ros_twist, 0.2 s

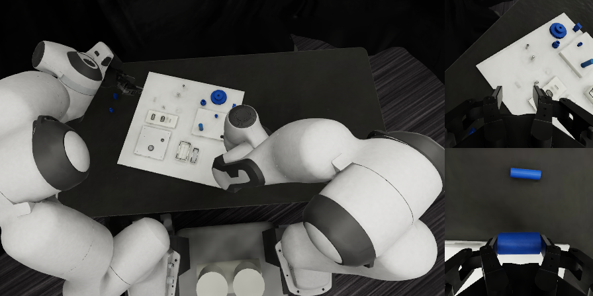R 305 -55 59, -3 2 -100, -96 26 4, 57. L 572 271 132, 15 -51 -85, -83 -54 17, 46. Camera 20 7 1091, 30 -2 -95, -9 -100 -1

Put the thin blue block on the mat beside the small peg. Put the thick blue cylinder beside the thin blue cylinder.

right_twist: {linear: {x: -0.047, y: -0.107, z: -0.016}, angular: {x: -0.01, y: 0.02, z: -0.20}}
right_gripper: {position: 0.017}
left_twist: {linear: {x: 0.002, y: 0.001, z: 0.002}, angular: {x: 0.00, y: 0.00, z: 0.00}}
left_gripper: {position: 0.046}
